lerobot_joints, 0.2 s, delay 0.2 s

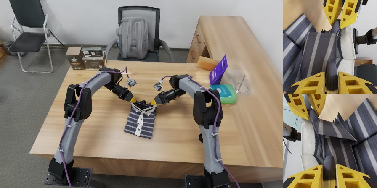R joints 15 142 112 -72 -68 -34, 386 -65 87, -32 88 -36, 46 -20 -87, 11. L joints -18 145 123 -80 65 33, 389 48 101, -35 -84 -42, -48 -22 85, 12. Camera -72 -22 818, 58 3 -81, 6 -100 0
{"right_j1.pos": 15.2, "right_j2.pos": 141.6, "right_j3.pos": 112.4, "right_j4.pos": -72.4, "right_j5.pos": -68.4, "right_j6.pos": -33.7, "right_grip.pos": 12, "left_j1.pos": -18.0, "left_j2.pos": 144.8, "left_j3.pos": 123.1, "left_j4.pos": -79.7, "left_j5.pos": 65.1, "left_j6.pos": 33.3, "left_grip.pos": 12}

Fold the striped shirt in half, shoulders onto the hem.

{"right_j1.pos": 13.7, "right_j2.pos": 146.1, "right_j3.pos": 116.7, "right_j4.pos": -75.8, "right_j5.pos": -68.6, "right_j6.pos": -37.4, "right_grip.pos": 30, "left_j1.pos": -16.4, "left_j2.pos": 146.4, "left_j3.pos": 119.6, "left_j4.pos": -73.9, "left_j5.pos": 67.9, "left_j6.pos": 38.5, "left_grip.pos": 30}
